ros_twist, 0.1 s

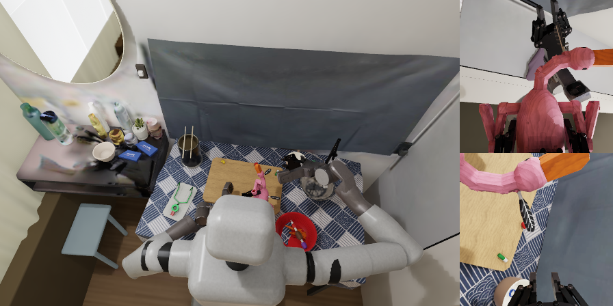R 478 -188 217, 56 49 -67, 66 22 72, 21. L 301 -84 206, 20 -91 37, 30 41 86, 62. Camera -181 10 1243, 56 4 -83, 7 -100 0

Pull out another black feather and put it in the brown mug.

right_twist: {linear: {x: -0.149, y: 0.113, z: 0.061}, angular: {x: 0.21, y: -0.50, z: 0.93}}
right_gripper: {position: 0.022}
left_twist: {linear: {x: -0.002, y: -0.001, z: -0.004}, angular: {x: 0.00, y: 0.00, z: 0.00}}
left_gripper: {position: 0.021}
